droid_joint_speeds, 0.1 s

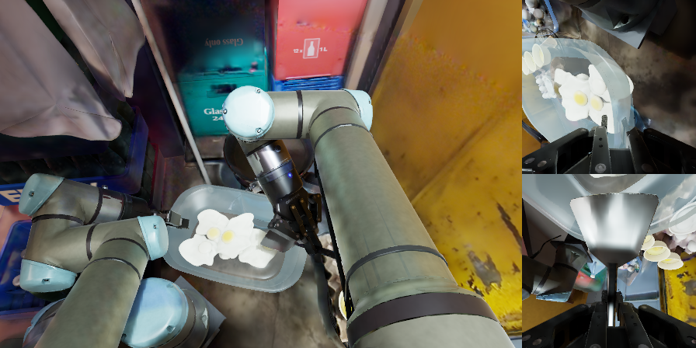R joints 129 -72 89 -54 -117 148, 281 41 460, -26 -80 -54, 96 -19 -20, 14. L joints 139 -121 156 -129 -129 17, 165 343 333, 49 -37 -79, -36 74 -57, 20. Camera 71 3 1005, 42 34 -84, 63 -78 0

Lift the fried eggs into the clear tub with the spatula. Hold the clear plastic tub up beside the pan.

[-0.09, 0.07, -0.13, -0.05, 0.04, -0.05, 1.00, 0.25, 0.04, -0.05, 0.05, -0.02, 0.12, 1.00]
